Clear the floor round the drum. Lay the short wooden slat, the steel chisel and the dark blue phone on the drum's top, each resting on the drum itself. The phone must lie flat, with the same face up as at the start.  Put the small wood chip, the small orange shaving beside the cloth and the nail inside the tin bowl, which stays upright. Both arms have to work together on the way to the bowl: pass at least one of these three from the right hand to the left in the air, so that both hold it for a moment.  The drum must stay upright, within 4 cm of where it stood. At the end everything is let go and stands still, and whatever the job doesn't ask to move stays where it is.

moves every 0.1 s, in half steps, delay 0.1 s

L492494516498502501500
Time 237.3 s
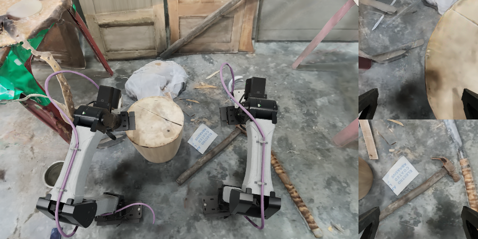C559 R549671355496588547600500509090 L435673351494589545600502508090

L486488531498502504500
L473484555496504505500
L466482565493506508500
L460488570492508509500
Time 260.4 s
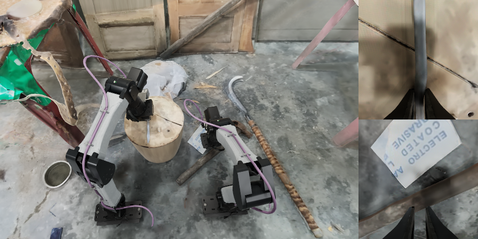C559 R530722349497598518598499520011 L462680359520597514598480505011

L502492486500504500513
L494492489
R502506503495492496500 L493492488
R503510508490486493500 L494492489
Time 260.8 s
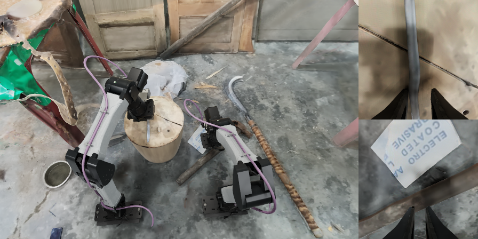C559 R530722349497598518598499520011 L463680359522596515597477503024

R504518512482476489500 L494492489
R506520521476470485500 L493492488
R508518524477464482500 L494492489
R511518522474460479500 L494492489
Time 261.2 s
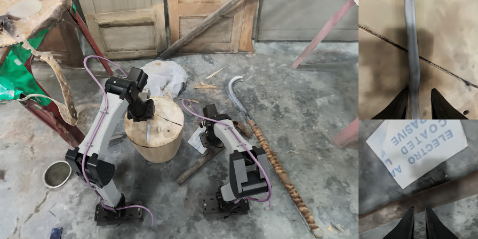C559 R530725351500600509595497530011 L463680359522596514597477503024

R513520518472458479505 L496492491
R515522516472458479505 L496492495
R515522514470458477507 L501474502509498498500
R514522512469456478505 L502458503516498498500
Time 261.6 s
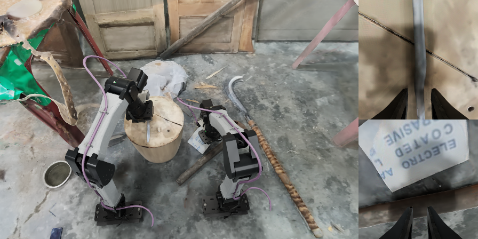C559 R532729355508600498588494546016 L462679358519597513598480504024

R512522513468456477507 L512450499524496505500
R511522512466454478505 L519450488527494512500
R512520506469456478500 L532458473526492515509
R513516500470462480500 L532464469526488515509
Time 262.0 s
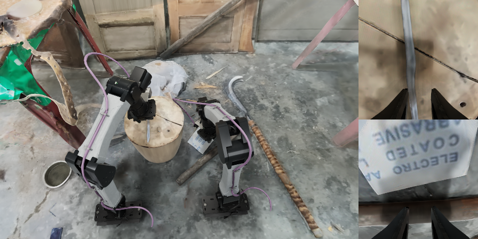C559 R533734359518598488578493563024 L465675357515597520599485500026

R512512496474468482500 L524472472522486513505
R509508496476472485500 L514480479518484511500
R508506494478476487500 L509488486516484511500
R505506494480478487500 L506492488514486509500
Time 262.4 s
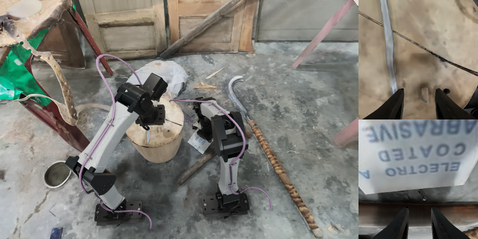C559 R535736361526595482568495573024 L471672352507596528600493500033

R505506494482482489500 L504492489513488508500
R503504490484484492500 L501492492511490504500
R504504492484486492500 L501490492510490503500
R504504492484486492500 L500492490510490503500
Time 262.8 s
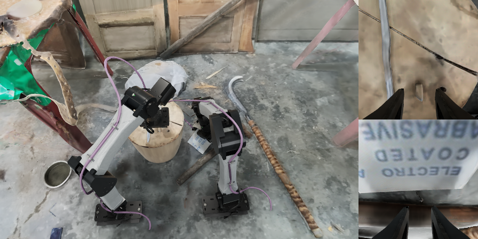C559 R535737361530593480564496577024 L473671350502595532600498502033

R504506492483486490500 L503492488510492503500
R503506490484486492500 L504492489508492501500
R503502490487490492500 L498492494507492500500
R500500490487492492500 L495494496507492500500
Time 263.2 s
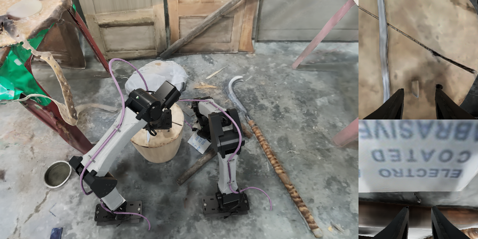C559 R536738362532592479561497579024 L475671349499594535600500503033

R500500490488492494500 L492494499504494499500
R500500490488492494500 L493494498504496499500
R499502488491494494500 L496494498503496498500
R501498492494496495500 L496492498505496496500
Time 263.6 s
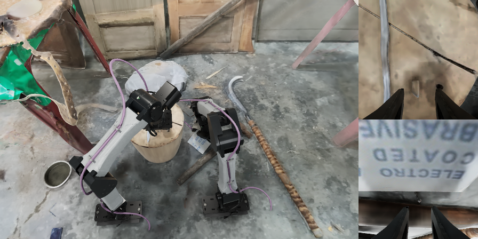C559 R536738361534591477559498581024 L475671349498594535600501504033

R502498496 L496494498
L497494500
L501494502
L504498505
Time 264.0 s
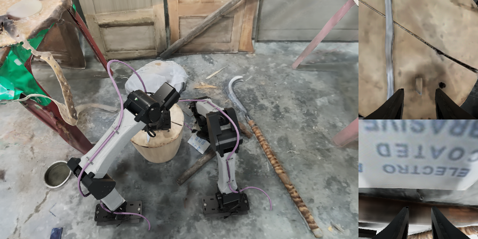C559 R536738361536590476557499582024 L474670348498593536600500506033

L504500505
L502502503
hold
hold
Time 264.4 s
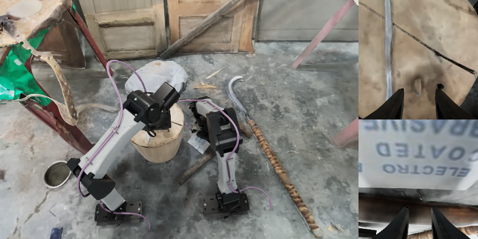C559 R536738360536590476557499582024 L474670348499593537600499506033

hold
hold
R500508503494500495500
R501514502487500490500
R506524495483498488500
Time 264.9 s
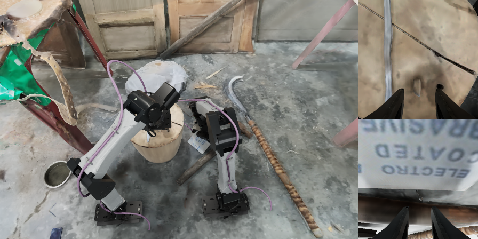C559 R536738361537589475557500582024 L474670348499593537600499506033

R514528485483498488500
R517522480488500491500 L499504496496508501500
R517518482495500494500 L497508492491516502500
R517518482 L499516488484528502500
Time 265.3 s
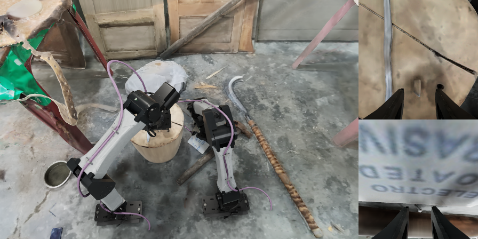C559 R537743361542585469556503583024 L474671348499593537600499505033

R520524483 L498524487480536503500
R514518489 L497534490477534502500
R508514494 L499538488476528501500
R506514495 L501530492480520500500
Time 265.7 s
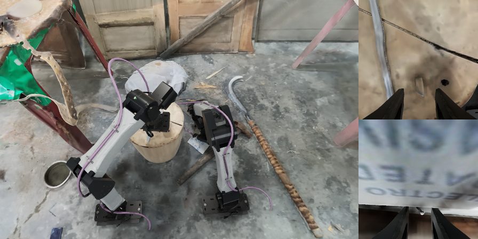C559 R538744359544584468555503583024 L473675347502596528599501490033

R506514495 L505526494486514498500
R506514495 L505528496489508498500
R506514495 L504530499490506500500
R505516494509504508500 L504524502493502498500
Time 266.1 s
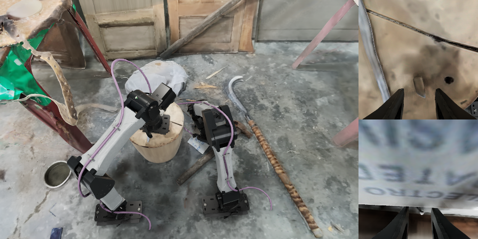C559 R538744359544584468555503583024 L473678346503597523599501485033

R505516494515504514500 L505520504
R505516496523504520500 L504520502
R503516500519504518500 L502512503
R498516504512504516500 L502512503
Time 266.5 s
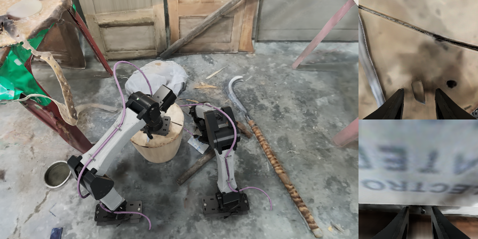C559 R540744357542587473555499584024 L474680346503597523599501484033

R495514506508504511500 L502512503
R496514505507504510500 L502512503
R496514505507504510500 L502512503
R496514505507504510500 L502512503
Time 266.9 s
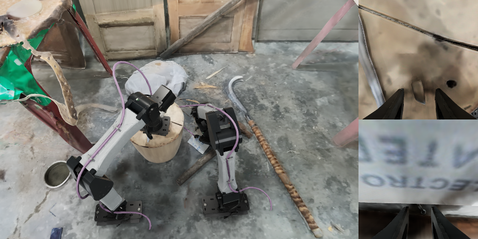C559 R540744357540588474555499584024 L474680346504597523599500484033

R496514505507504510500 L502512503
R496514505507504510500 L501512502
R496514505507504510500 L502512503
R496514505507504510476 L502512503496500501467
R496514505506504508476 L502512503496500501467
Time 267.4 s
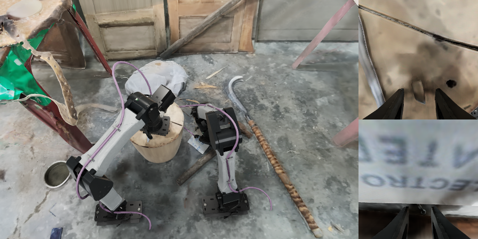C559 R540744357540588474555499584016 L473680346504597523599500484023

R495514504506504508492 L503514500496502501487
R494514502504504509500 L503514500496502501492
R494514502504504509500 L503512500497502502492
R494514502504504509500 L501512502497500502492
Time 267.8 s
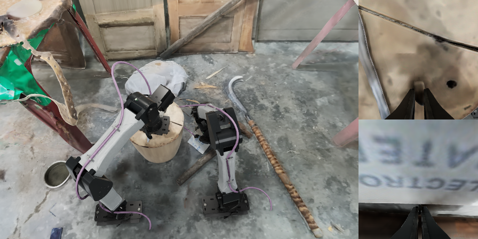C559 R540744358541588475554499584003 L473680346505597523599499484009

R494514502504504509498 L501512502
R494514502504504509498 L503512500
R494514502506504508498 L503512500
R494514502506504508498 L503512500
R494514502506504508498 L503512500
R494514502506504508498 L503512500
R494514502504504509498 L503512500
R494514502506504508498 L503512500
R494514502506504508498 L503494500498500501492
R494514502506504508498 L503476500501500502492
R494514502506504508498 L488460494507496500492
R494514502506504508498 L474446485513490498492
R494514502506504508498 L447448469516488498492
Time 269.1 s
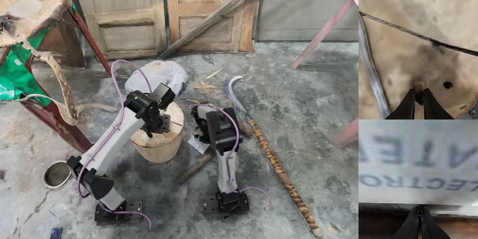C559 R540744358541588475554499584003 L474678347505597524599498484009

R494514502506504508498 L425448459518486497492
R494514502506504508498 L408458454516484498492
R494514502506504508498 L405470456513486500492
R494514502506504508498 L409482458511488504492
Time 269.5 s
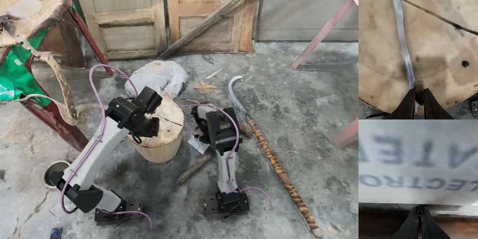C559 R540744358541588475554499584003 L464673341506595530599497490009

R494514502506504508498 L413490460509490506492
R494514502504504509498 L415496459509492506492
R494514502504504509498 L415498459510492503492
R494514502504504509498 L416504458511494502492
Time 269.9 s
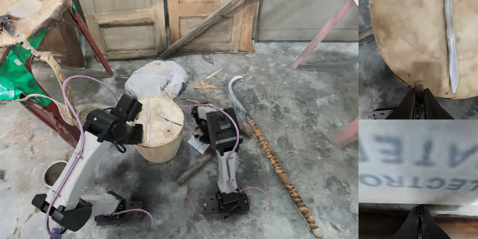C559 R540744358540588476554499584003 L450673335503594533600498498009

R494514502504504509498 L422506459511494502492
R488498507504506509498 L430512463513496500492
R481482512503506508498 L435514466514496502492
R470458517508510511498 L439522468514496502492
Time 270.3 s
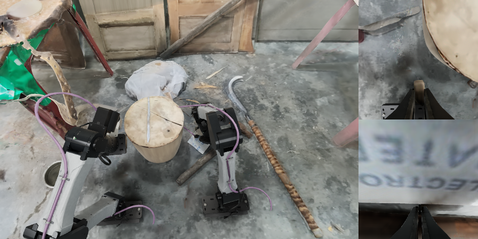C559 R540744358540588476554499584003 L436677327499593536600499506009

R464434522512514513498 L440524470515498504492
R466414511515520514498 L441528474516498505492
R467398502518524517498 L444530479518498507492
R465390493520528517498 L446534488516498508492
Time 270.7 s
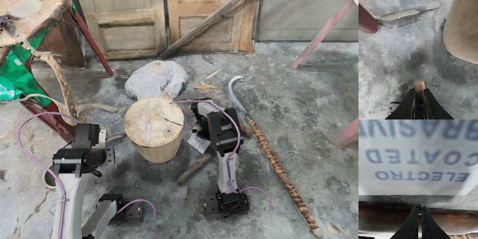C559 R536738362533592479559497580003 L424684320494592540599500515009

R466392488519528518498 L446536495517500510492
R466396481519530518498 L442536503516500511492
R466398478519528518498 L440534510514500512492
R465398476519528518498 L437530519512502513492
